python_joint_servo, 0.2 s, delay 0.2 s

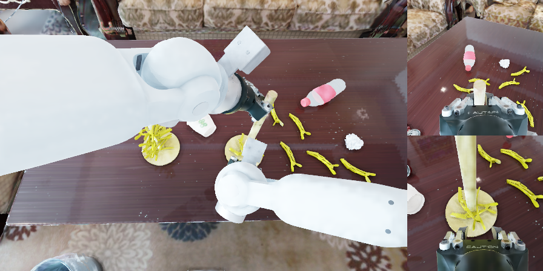R joints 18 59 -79 97 138 20 72, 524 -141 60, 44 -24 -86, -47 -88 1, 49. L joints -52 -73 91 -87 -111 22 -1, 588 -157 298, 36 -62 -70, -87 -50 -1, 21. Camera 302 0 707, 45 -1 -89, -1 -100 1
right.servo_j([0.322, 1.038, -1.388, 1.698, 2.416, 0.350, 1.255])
right.gripper.move(0.049)
left.servo_j([-0.900, -1.276, 1.584, -1.510, -1.944, 0.388, -0.012])
left.gripper.move(0.021)

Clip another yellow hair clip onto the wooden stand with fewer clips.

right.servo_j([0.439, 0.791, -1.563, 1.946, 2.222, 0.242, 1.072])
right.gripper.move(0.050)
left.servo_j([-0.900, -1.277, 1.586, -1.509, -1.944, 0.393, -0.009])
left.gripper.move(0.009)
